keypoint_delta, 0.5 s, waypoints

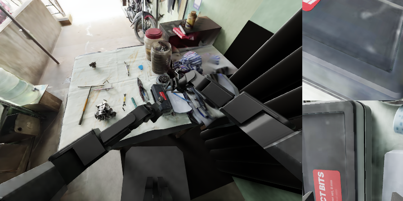R 114 501 362, -64 76 7, 76 62 20, 63. L 39 546 236, 49 77 41, 65 -1 -76, 0. Base. Camera 578, -1 87 50, 100 1 0

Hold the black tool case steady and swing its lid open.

R499485500509512501506500502 L495505506496503498496503498 B500500500
